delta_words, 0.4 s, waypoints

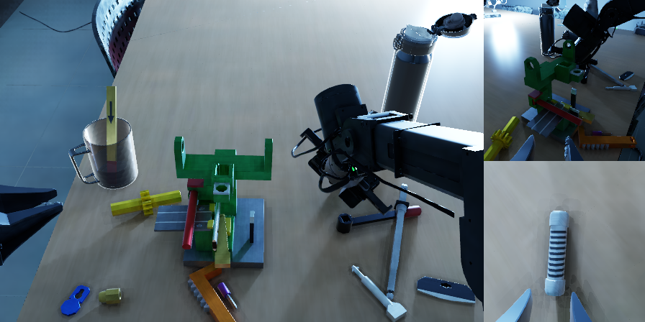R 163 571 610, 11 80 59, 66 38 -65, 25. L -217 405 395, 85 11 51, 51 4 -86, 21. Camera 600, 0 65 76, 100 0 0

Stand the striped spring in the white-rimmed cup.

R right 3 down 13 away 8 tipaway 0 close 4 L right 0 close 1
